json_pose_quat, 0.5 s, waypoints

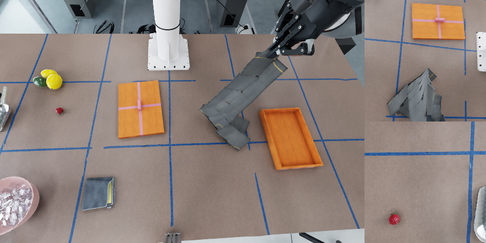R 438 -711 219, -5 12 -99, -2 -99 -12, 88. L 519 265 518, -17 -20 -97, -98 -4 18, 12. Camera 848 4 825, -42 6 -91, 5 100 4
{"right": {"position": [0.438, -0.711, 0.219], "rotation": [0.060, -0.998, 0.009, 0.025], "gripper": 0.088}, "left": {"position": [0.519, 0.265, 0.518], "rotation": [0.131, 0.721, -0.680, 0.008], "gripper": 0.012}}

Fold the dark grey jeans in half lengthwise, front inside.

{"left": {"position": [0.669, 0.259, 0.632], "rotation": [0.109, 0.736, -0.667, 0.042], "gripper": 0.000}}
